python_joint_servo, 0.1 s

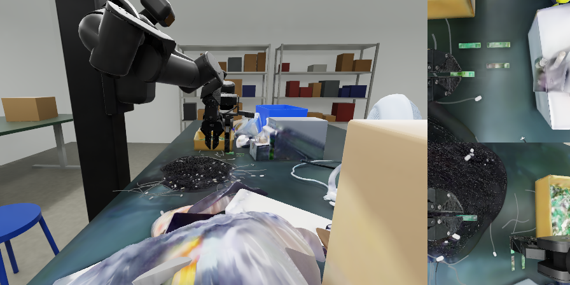R joints -43 -64 67 -132 -30 46 38, 306 -82 99, -4 54 -84, 100 1 -5, 8. L joints -70 34 -98 -98 150 21 71, 365 74 37, 0 0 -100, -1 -100 0, 8. Camera 352 -943 323, -5 97 -24, 100 5 0
right.servo_j([-0.755, -1.110, 1.177, -2.296, -0.525, 0.810, 0.663])
right.gripper.move(0.008)
left.servo_j([-1.228, 0.597, -1.717, -1.717, 2.609, 0.364, 1.243])
left.gripper.move(0.008)

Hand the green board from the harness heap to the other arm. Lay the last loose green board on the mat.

right.servo_j([-0.769, -1.107, 1.194, -2.269, -0.475, 0.741, 0.716])
right.gripper.move(0.002)
left.servo_j([-1.250, 0.576, -1.762, -1.691, 2.614, 0.353, 1.208])
left.gripper.move(0.003)
